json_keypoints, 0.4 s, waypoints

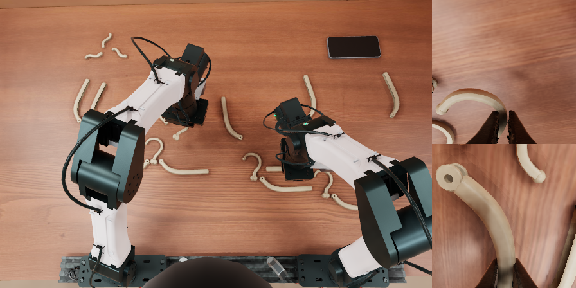R 247 -153 27, 0 0 -100, -100 -5 0, 11. L 363 107 49, -2 0 -100, -22 -98 0, 8. Camera 13 11 930, 31 3 -95, 0 -100 -3
{"right": {"points": [247.1, -153.5, 147.0, 262.2, -152.6, 26.9, 231.3, -154.1, 27.0]}, "left": {"points": [366.0, 106.7, 169.5, 360.2, 93.6, 49.5, 366.2, 120.8, 49.5]}}

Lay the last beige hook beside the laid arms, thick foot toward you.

{"right": {"points": [247.6, -156.5, 151.9, 257.2, -155.8, 31.9, 237.2, -156.9, 32.0]}, "left": {"points": [310.8, 133.2, 185.2, 310.9, 121.5, 65.4, 312.9, 141.4, 65.1]}}
